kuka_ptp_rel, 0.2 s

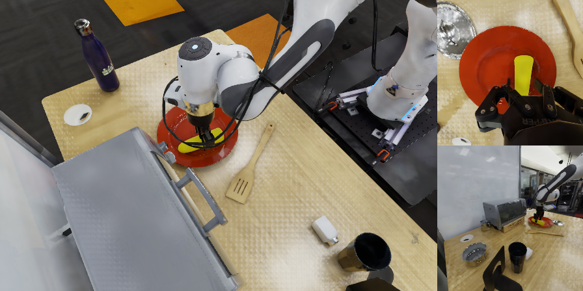R joints -10 36 -8 -98 7 135 -13, 644 -198 31, -1 0 -100, 17 99 0, 67. Camera 853 214 747, -28 -44 -85, -84 54 0

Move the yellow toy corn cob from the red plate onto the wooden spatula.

PTP_REL {A1 0.14, A2 0.04, A3 -0.12, A4 -0.06, A5 -0.10, A6 0.07, A7 -0.06}
GRIP(26.0)
